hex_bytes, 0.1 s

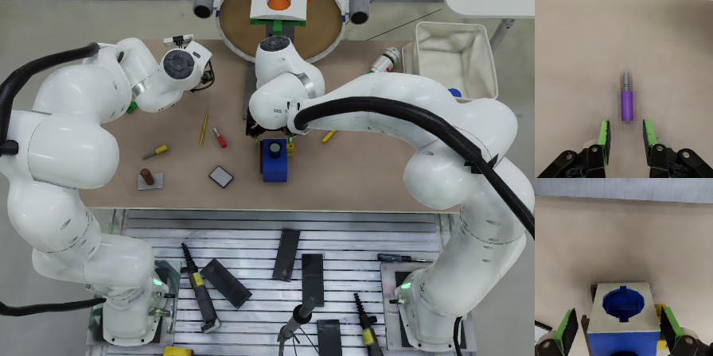R 1 1113 624, 0 98 -17, 100 0 0, 87. L -246 1111 825, -11 86 49, 97 -1 23, 38. Camera 1165, -1 91 42, 100 1 0

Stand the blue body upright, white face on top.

7FC8057FF80480A8000D1800800800800800800930
